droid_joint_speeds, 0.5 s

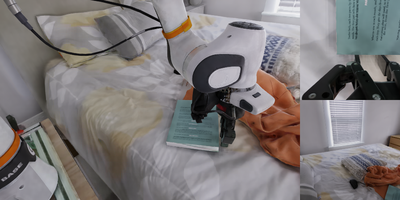R joints -17 38 -5 -122 3 159 31, 509 -215 20, -3 -2 -100, 82 57 -4, 35. Camera 128 -383 489, 46 65 -61, 76 -64 -12

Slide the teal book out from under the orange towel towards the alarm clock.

[0.30, -0.10, -0.07, -0.29, 0.21, 0.17, 0.62, 0.24]
